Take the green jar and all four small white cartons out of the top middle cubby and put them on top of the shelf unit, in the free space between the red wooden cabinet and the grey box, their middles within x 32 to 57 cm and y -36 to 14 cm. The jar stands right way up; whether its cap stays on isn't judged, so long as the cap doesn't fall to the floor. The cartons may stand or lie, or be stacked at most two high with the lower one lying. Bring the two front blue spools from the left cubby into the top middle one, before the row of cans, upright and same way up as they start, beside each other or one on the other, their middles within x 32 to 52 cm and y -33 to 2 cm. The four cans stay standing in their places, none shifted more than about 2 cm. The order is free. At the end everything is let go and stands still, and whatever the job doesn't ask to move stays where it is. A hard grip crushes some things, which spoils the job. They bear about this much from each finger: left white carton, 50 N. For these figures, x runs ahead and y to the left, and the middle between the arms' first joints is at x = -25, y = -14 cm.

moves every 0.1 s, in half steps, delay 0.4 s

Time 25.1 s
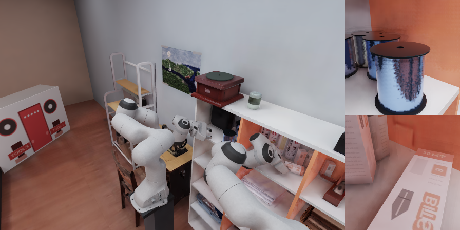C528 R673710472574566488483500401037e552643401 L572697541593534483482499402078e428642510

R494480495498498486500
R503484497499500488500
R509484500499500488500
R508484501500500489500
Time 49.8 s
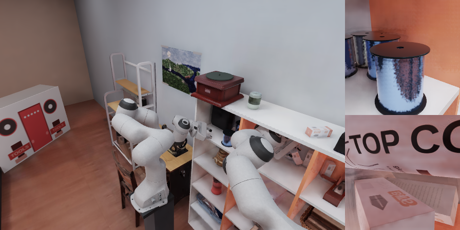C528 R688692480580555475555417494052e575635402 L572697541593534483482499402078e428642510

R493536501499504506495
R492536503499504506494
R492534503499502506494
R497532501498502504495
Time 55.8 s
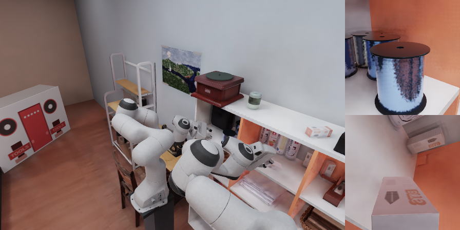C528 R632688451587549493544416469036e516621373 L572697541593534483482499402078e428642510

R443366477571506508500
R459350495569496502500
R471340507569492498500
R477336512569490493500
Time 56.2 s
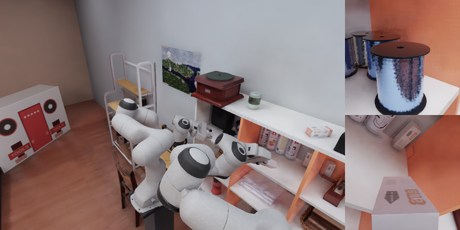C528 R619678446585553499540434436036e507618358 L572697541593534483482499402078e428642510

R479334513568490491500
R482332516567490486500
R480330520568488485500
R511358540564486485500
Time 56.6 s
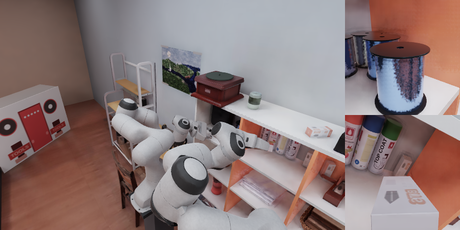C528 R611654449584550519543458420036e503614345 L572697541593534483482499402078e428642510

R542386558561482486500
R589452570547484488500
R629504579534486493500
R636542574520490500500
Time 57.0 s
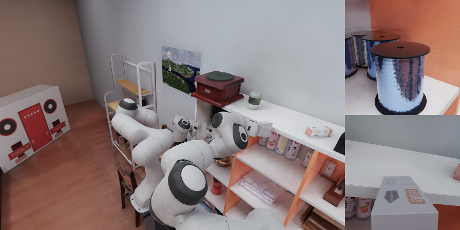C528 R608629456584536541549483415036e502614342 L572697541593534483482499402078e428642510

R626552565515490505500
R601542549512494508500
R577536539511494509500
R546526525509496509500
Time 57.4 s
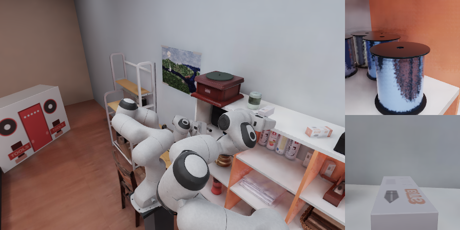C528 R617621467582518554556494417036e507615355 L572697541593534483482499402078e428642510

R527522514509496509500
R514518504509498509500
R510518498508498506500
R508508493508500506500
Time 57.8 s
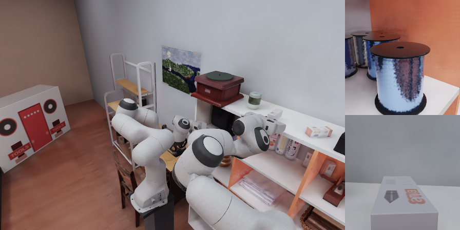C528 R634630476581517557558495419036e520613372 L572697541593534483482499402078e428642510

R509500489509500504500
R508496488509502504500
R508496488509502504500
R508496488507502503500
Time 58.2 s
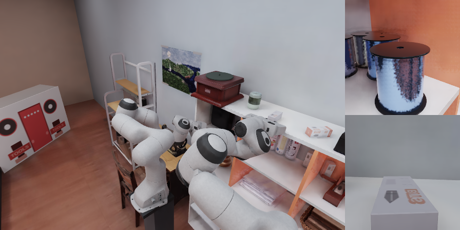C528 R636634479580517558559496420036e523614376 L572697541593534483482499402078e428642510

R508496488507500503500
R508494488507500503500
R508496488505500502500
R505498489
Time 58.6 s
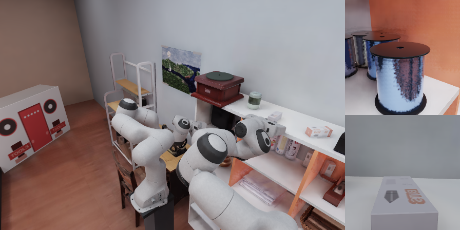C528 R636635479579517558559497420036e523614376 L572697541593534483482499402078e428642510

R500500491
R497502492
R496502494
R495502496
